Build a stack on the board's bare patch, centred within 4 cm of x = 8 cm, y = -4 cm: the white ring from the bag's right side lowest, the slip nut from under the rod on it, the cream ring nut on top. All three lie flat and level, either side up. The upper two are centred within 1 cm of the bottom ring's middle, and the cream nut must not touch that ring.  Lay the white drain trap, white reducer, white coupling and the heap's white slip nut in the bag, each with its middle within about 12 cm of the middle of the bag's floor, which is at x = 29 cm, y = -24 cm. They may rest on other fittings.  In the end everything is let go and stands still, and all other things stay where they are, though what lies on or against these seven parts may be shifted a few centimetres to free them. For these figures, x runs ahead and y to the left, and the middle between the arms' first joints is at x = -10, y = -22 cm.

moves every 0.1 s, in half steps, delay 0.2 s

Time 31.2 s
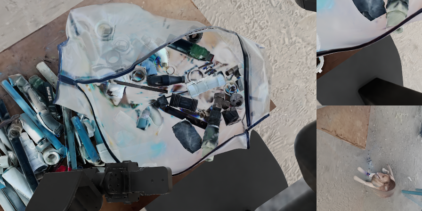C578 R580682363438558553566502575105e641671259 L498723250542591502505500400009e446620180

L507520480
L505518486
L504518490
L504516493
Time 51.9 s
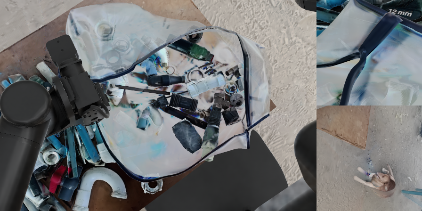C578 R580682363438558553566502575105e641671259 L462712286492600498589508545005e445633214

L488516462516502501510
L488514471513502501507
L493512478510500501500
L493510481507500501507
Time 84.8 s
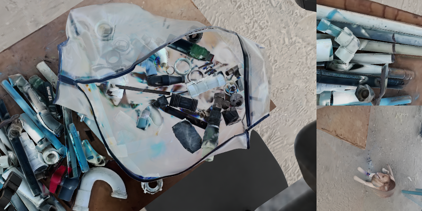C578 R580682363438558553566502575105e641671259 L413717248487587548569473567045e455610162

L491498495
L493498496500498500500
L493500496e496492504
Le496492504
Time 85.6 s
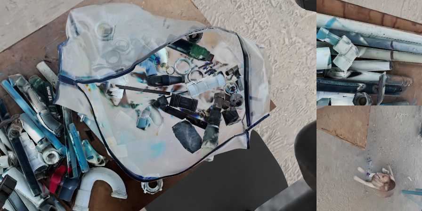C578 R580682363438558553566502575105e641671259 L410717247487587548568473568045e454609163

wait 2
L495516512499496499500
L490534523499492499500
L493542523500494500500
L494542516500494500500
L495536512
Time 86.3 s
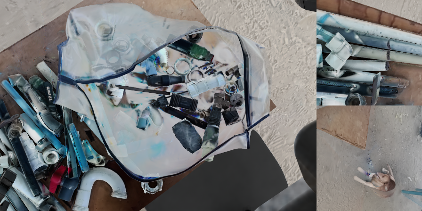C578 R580682363438558553566502575105e641671259 L409721251485587548566472570045e452609167

L496530510
L496528507
L498528509499498499500
L499518501499498499475
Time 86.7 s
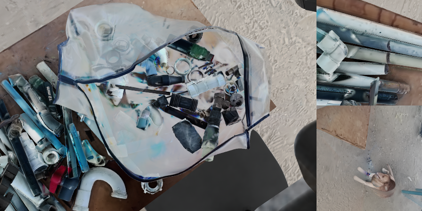C578 R580682363438558553566502575105e641671259 L408727254484586548564472571045e448611173

L501506499497500500475
L500502497499500501482
L501500499500500500486
L501500499500500500486
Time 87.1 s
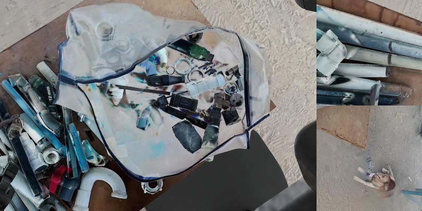C578 R580682363438558553566502575105e641671259 L407730255484587547563472572035e446611176

L501502499500500500486
L494486492
L489472485
L482460490
L486456495
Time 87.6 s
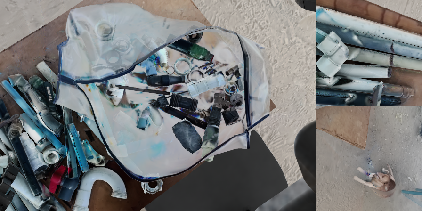C578 R580682363438558553566502575105e641671259 L407729253485587546564473572035e447611175

L486446498
L489440501
L490440505
L493444505
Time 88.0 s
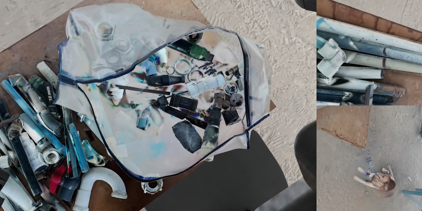C578 R580682363438558553566502575105e641671259 L405720251485587546563473572035e450609169

L493466505
L495484506e499490501
L500496503e496490504
hold
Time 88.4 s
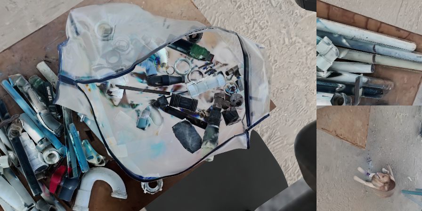C578 R580682363438558553566502575105e641671259 L404712251484587547563473572035e452609166

hold
L499498504
hold
hold
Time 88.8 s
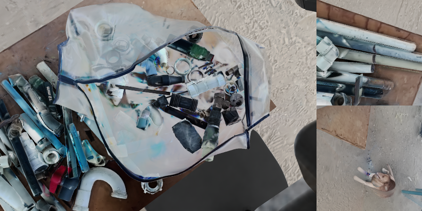C578 R580682363438558553566502575105e641671259 L404712251484587547563473572035e452608166

hold
hold
L521500513499510501490
L543502527499522504490
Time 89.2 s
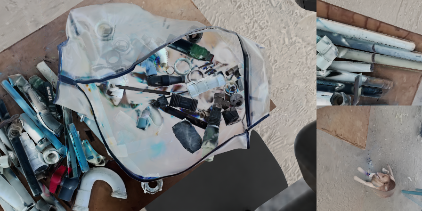C578 R580682363438558553566502575105e641671259 L404712252484587547563473572035e452607166

L559502536499528504490
L562502536497530503490
L563502538497532503490
L560502538497532506490
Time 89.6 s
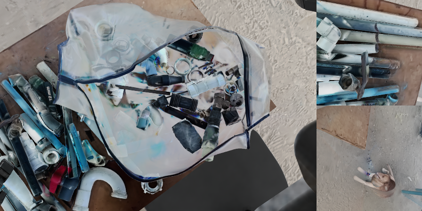C578 R580682363438558553566502575105e641671259 L412712257489587548574475562035e451608167

L562504536497532506490
L562502536499534504490
L562502536497534506490
L560502535497534506490
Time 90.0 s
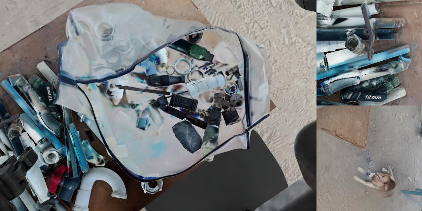C578 R580682363438558553566502575105e641671259 L424712265497587549588479543035e449608171

L562502536497536506490
L560502535499536507490
L562500536499538507490
L560502535497538506490
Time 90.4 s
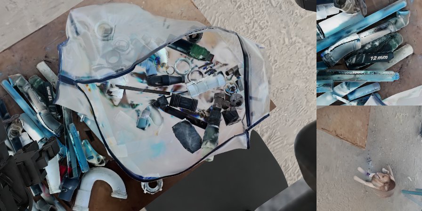C578 R580682363438558553566502575105e641671259 L437713272505588547597484520035e446609176

L557500538497538506490
L555500538499538507490
L554500535499536507490
L554500532497536506490e490520542
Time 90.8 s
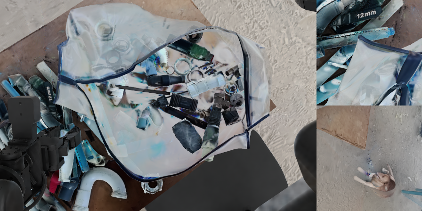C578 R580682363438558553566502575105e641671259 L449713280514589543599488493035e443610184

L554500535499538507490e491524543
L557502535499536507490
L558504531497536506490
L556502534497538506490
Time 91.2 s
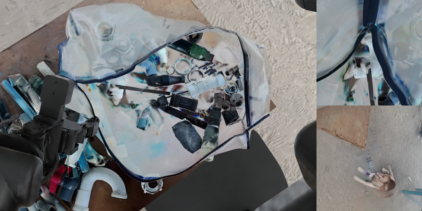C578 R580682363438558553566502575105e641671259 L460713287520590538594493467035e441613194

L554500535498538509490
L553500537498536509490
L554500535499536507490
L552502535499536507490e505518561
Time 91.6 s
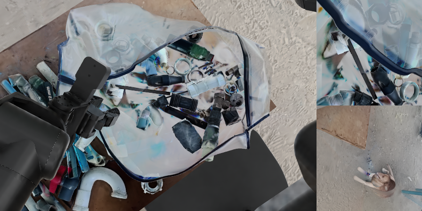C578 R580682363438558553566502575105e641671259 L472714294525592530582496443035e439615206

L553502534498536509490e508520563
L559502536499536507490
L556502537497536506490
L553502537499534507490
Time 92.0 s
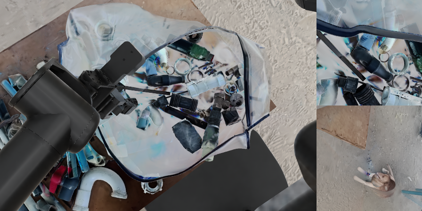C578 R580682363438558553566502575105e641671259 L484714301528594521564499423035e441617220

L553500540499534507490
L553502537499534507490
L550502540499532507490e528506565
L553502537499530507490e532508563
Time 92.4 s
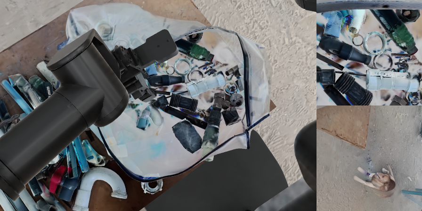C578 R580682363438558553566502575105e641671259 L496714309528595512542500409035e445617235

L557506538500528506490
L556508537499528504490
L549514538499524504490
L546520539500520506490
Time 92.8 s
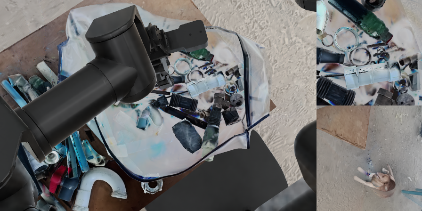C578 R580682363438558553566502575105e641671259 L508715316526596505521500402035e451618249

L525516520502510504490
L519524512500504503490
L516534515
L522534514500502500490e525532514
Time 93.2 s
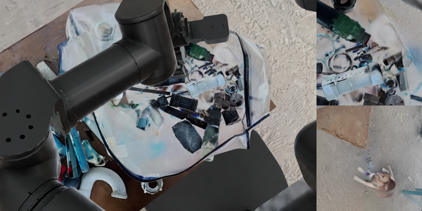C578 R580682363438558553566502575105e641671259 L516718322524597503509500400035e459620258

L510520507e513524504
L510518504
L507518507
L506520505
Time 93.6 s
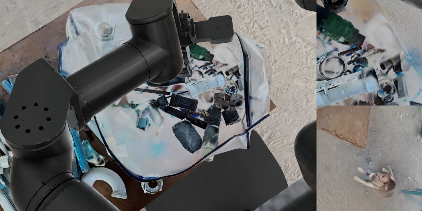C578 R580682363438558553566502575105e641671259 L520724324524597502508500400035e462624261

L503518505
L502510504
L500508503
L499510501
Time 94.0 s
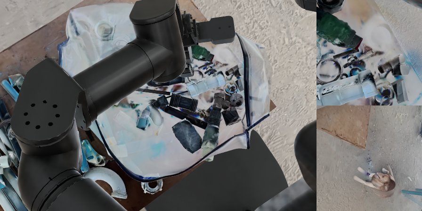C578 R580682363438558553566502575105e641671259 L521727325524597502509500400035e464626262

L499512499
L500512500
L499512501e504518496
L499510501e503518494
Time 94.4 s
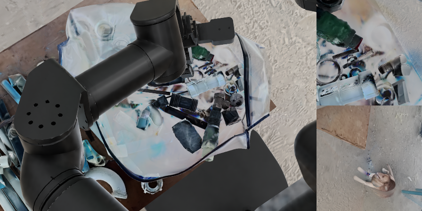C578 R580682363438558553566502575105e641671259 L521729325524597502509500400035e465627262

L499506499500500500514
L496502502500500500512
L496500502500500500509
L496500502
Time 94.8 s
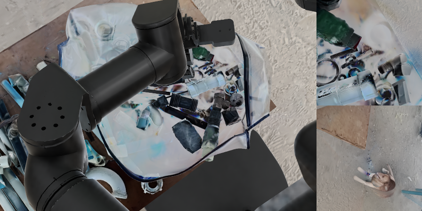C578 R580682363438558553566502575105e641671259 L522730325525597502508500400040e465629261

hold
hold
hold
hold
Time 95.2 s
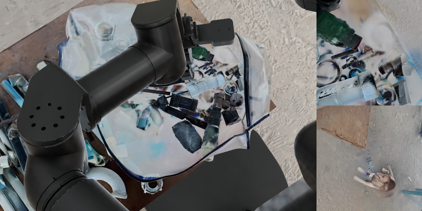C578 R580682363438558553566502575105e641671259 L521730325525597502508500400045e465629261

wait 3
L498474496500498500500
L495448493500494500500
L486452477500480500500
L476470457499470499500
L474488442496466496500
L476494443497464495500
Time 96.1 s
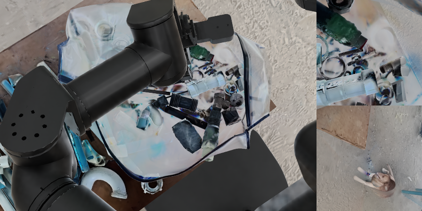C578 R580682363438558553566502575105e641671259 L518723322524597504518500402045e461627257

L476496443497462495505e475542435
L477496445496462496505e482548433
L481498446496462496505
L481496446497462495500
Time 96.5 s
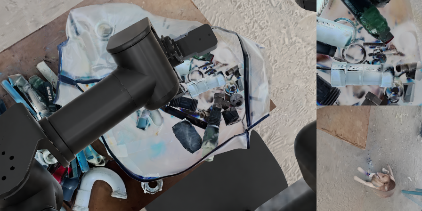C578 R580682363438558553566502575105e641671259 L511721311524597509544497410047e454633245

L479496446497462495500
L477496447497462495500
L480498447497462495500e506542433
L479498446497462495500e505530435
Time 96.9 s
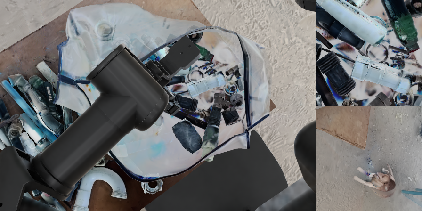C578 R580682363438558553566502575105e641671259 L506721300523596514568494427051e453642231

L473496449497462497500
L472498448497462497500
L470500446496462496505
L469500445496462496505
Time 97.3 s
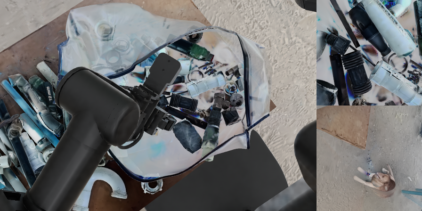C578 R580682363438558553566502575105e641671259 L501720289521596518585492448051e454648217

L470502444496462496505e479466422
L470502444496460496500e467444420
L468504439494462497500
L474506439496464496500
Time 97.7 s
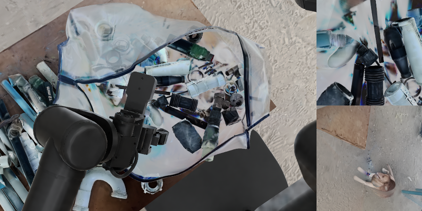C578 R580682363438558553566502575105e641671259 L494719279518596522596488475055e453647202

L474506439496464496500
L474506439496464496500
L474508439496464496500
L475508438494464497500
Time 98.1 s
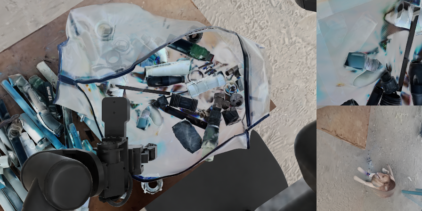C578 R580682363438558553566502575105e641671259 L487720268513596524599486502056e449635186

L477510436494462497494
L478510440496464496494
L490508457496480496495
L494508462494484497495
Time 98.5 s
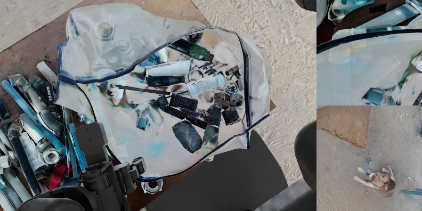C578 R580682363438558553566502575105e641671259 L481721257508596526594484530054e448619176

L490508467497478497500
L489508464497480497500
L497506470497486497500
L497506476497488497500
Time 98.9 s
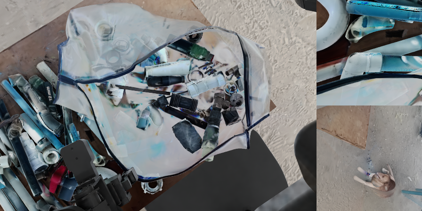C578 R580682363438558553566502575105e641671259 L477722251505596526588483544048e447608175

L497506479497490497500
L498504482499492499500
L499502486499492499500
L501502487499494499500
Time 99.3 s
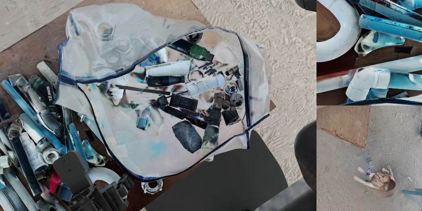C578 R580682363438558553566502575105e641671259 L475723247504597525584483552048e446603175

L501502487499494499500
L501504487499494499500
L501504487499494499500
L502502491
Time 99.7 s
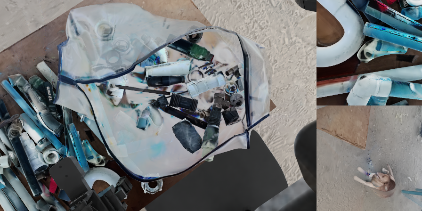C578 R580682363438558553566502575105e641671259 L474724245503597525581483556048e446601175

L504500493
L504500496
L504502498
L504502498
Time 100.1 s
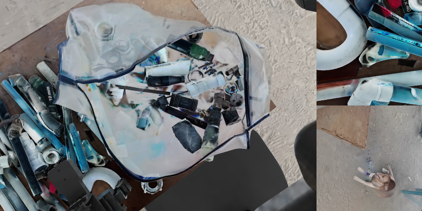C578 R580682363438558553566502575105e641671259 L474724244502597525580483557048e446601175

L504500498
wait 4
L495522512
L490542523499498499500
L489546528
L491538525
L494536519
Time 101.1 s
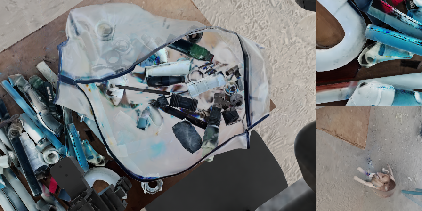C578 R580682363438558553566502575105e641671259 L474729246504597523580483558048e447608174

L495536514
L495520509501498501467
L496506504501500501467
L496500504501500501476
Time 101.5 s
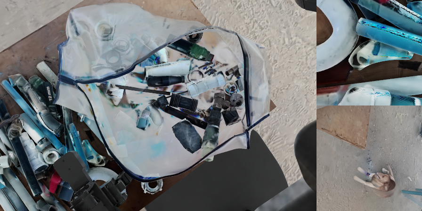C578 R580682363438558553566502575105e641671259 L474737248504597524579483558044e449619174

L497500503501500501481
L497500503500500500481
L497500503500500500481
L504482493
L509466484
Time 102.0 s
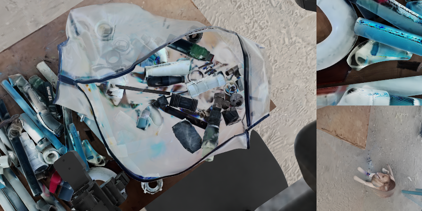C578 R580682363438558553566502575105e641671259 L473737249503597524579483558035e449618174

L511442488
L510424498
L503424505
L499434507
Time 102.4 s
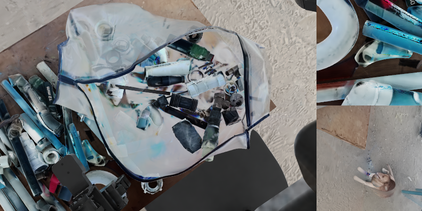C578 R580682363438558553566502575105e641671259 L475728247504597524579483559035e447609174

L500464506
L500486506e498482509
L501496501e496492507
hold
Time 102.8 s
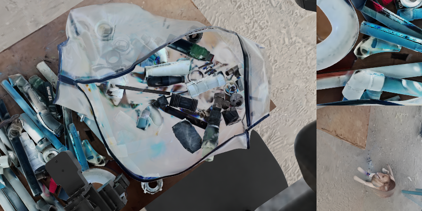C578 R580682363438558553566502575105e641671259 L475718247503597524579483559035e446598176

hold
hold
hold
hold
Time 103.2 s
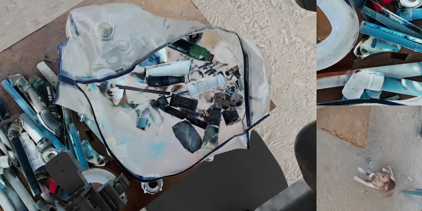C578 R580682363438558553566502575105e641671259 L475718247503597524579483559035e446598177

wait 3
L515500522501506501490
L529502542501514501490
L539500559504518501490
L533498565506518503490
L536496567507520501490
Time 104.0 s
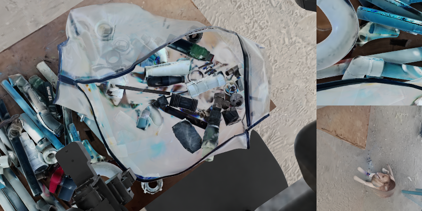C578 R580682363438558553566502575105e641671259 L479718252504597523583484553035e447607176

L535498569506520503490
L535498569506518503490
L539496567506518500490
L539498564504520501490
